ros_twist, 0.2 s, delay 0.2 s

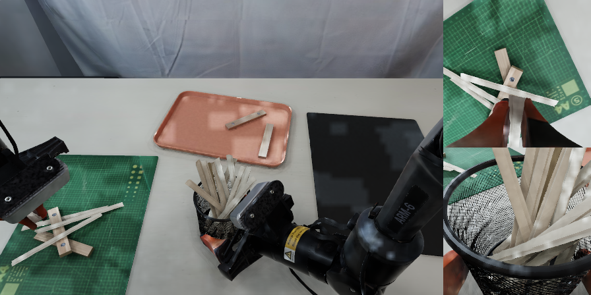R 253 -17 36, 57 69 -45, 77 -64 -1, 87. L 204 248 128, -1 -5 -100, -82 57 -2, 6. Camera -12 -14 483, 70 1 -72, 0 -100 -1

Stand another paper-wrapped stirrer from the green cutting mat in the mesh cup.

right_twist: {linear: {x: 0.000, y: 0.000, z: 0.000}, angular: {x: 0.00, y: 0.00, z: 0.00}}
right_gripper: {position: 0.078}
left_twist: {linear: {x: 0.002, y: 0.000, z: 0.000}, angular: {x: 0.00, y: 0.00, z: 0.00}}
left_gripper: {position: 0.000}
